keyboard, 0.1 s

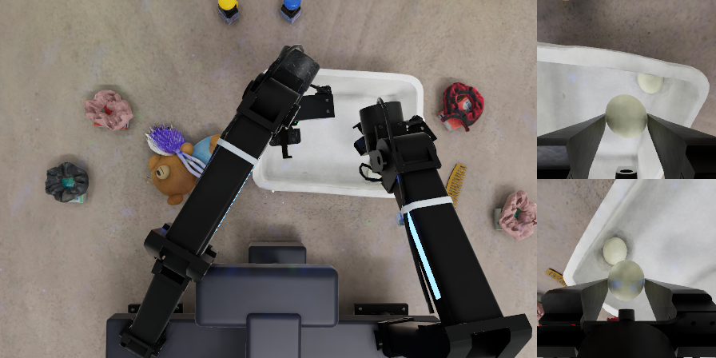R 249 728 55, 28 96 6, -56 11 82, 47. L 44 718 149, 17 98 12, -11 -11 99, 48. Camera 853, 1 100 2, 100 -2 0

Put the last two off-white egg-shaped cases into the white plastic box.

R> d6 f18 w8 e1 l1 x29 L> a1 f19 s1 k1 e2 j1 x30
